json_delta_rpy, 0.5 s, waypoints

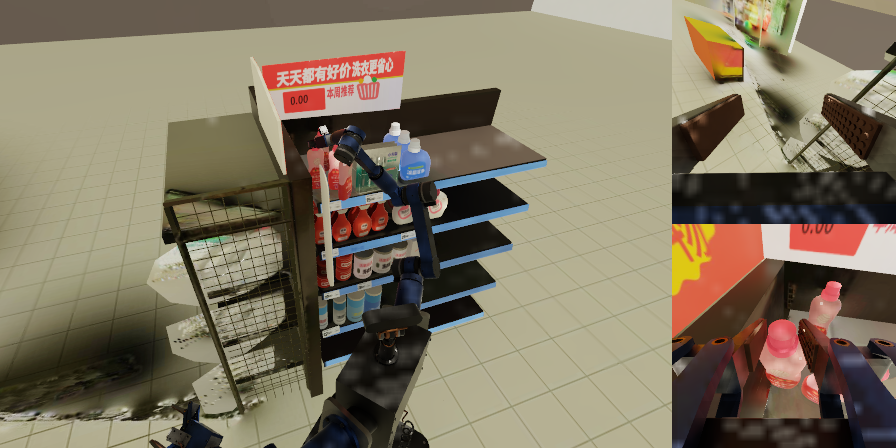R 515 -486 220, 77 -44 -47, -49 -87 1, 34. L 347 468 -88, 94 -1 -34, 10 -95 30, 75. Base. Head -47 0. Camera -211 579 847, 40 -67 -63, -86 -51 0

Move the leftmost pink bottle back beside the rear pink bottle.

{"right": {"position": {"x": 20.3, "y": -32.7, "z": -15.8}, "rotation": {"roll": 0.3, "pitch": 0.1, "yaw": -0.2}, "grip": 0.00}, "left": {"position": {"x": 0.1, "y": 0.1, "z": -0.2}}, "base": {"forward": -0.1, "left": 0.0, "turn_left": 0.0}, "head": {"pan": 0.1, "tilt": 0.0}}
